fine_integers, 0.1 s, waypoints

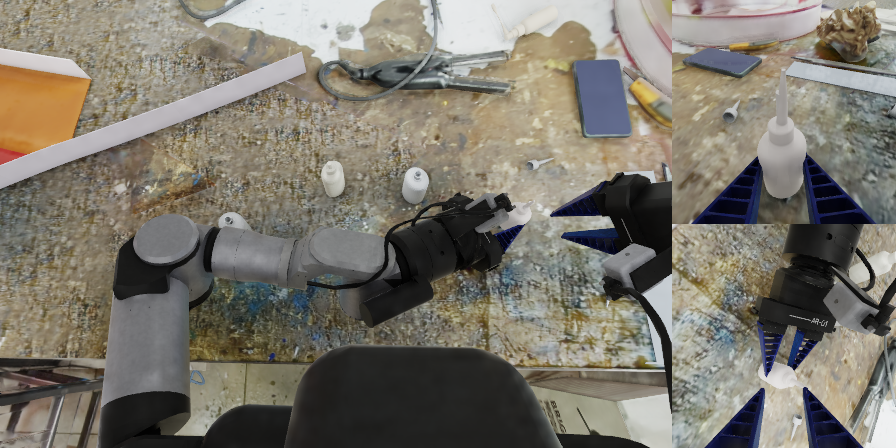R 309 -255 157, 15 56 -81, 71 51 48, 34. L 355 -232 44, 41 -86 -29, -90 -43 1, 33. Camera 150 4 725, 27 7 -96, 2 -100 -7
30864,-25538,15659,-11949,-26422,-9158,3387,35463,-23185,4383,17923,-11195,13133,3332

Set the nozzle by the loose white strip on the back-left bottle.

29888,-27845,14478,-11283,-27370,-8354,3520,35472,-23212,4229,17887,-11218,13133,5984
